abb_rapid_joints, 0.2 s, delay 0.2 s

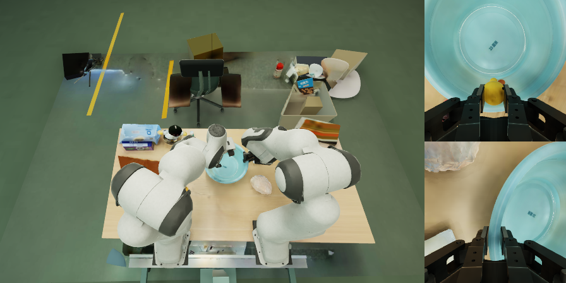R joints 4 1 5 -157 50 151 95, 371 -152 81, -2 38 -93, -5 92 38, 16. L joints 10 -8 -45 -154 -9 148 4, 344 27 137, 1 1 -100, -97 -25 -1, 23. Camera -111 44 1237, 46 0 -89, -1 -100 0
T_ROB_R: MoveAbsJ [4.4,1.3,5.0,-156.6,50.1,150.9,95.3], vmax, fine, tool0;
T_ROB_R: g_MoveTo 15.8;
T_ROB_L: MoveAbsJ [10.0,-8.0,-44.6,-153.8,-9.0,147.7,3.6], vmax, fine, tool0;
T_ROB_L: g_MoveTo 23.4;

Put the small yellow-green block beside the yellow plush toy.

T_ROB_R: MoveAbsJ [4.4,1.3,5.0,-156.5,50.1,150.9,95.3], vmax, fine, tool0;
T_ROB_R: g_MoveTo 0.0;
T_ROB_L: MoveAbsJ [8.3,-13.7,-40.7,-159.7,-16.8,147.9,19.6], vmax, fine, tool0;
T_ROB_L: g_MoveTo 0.4;
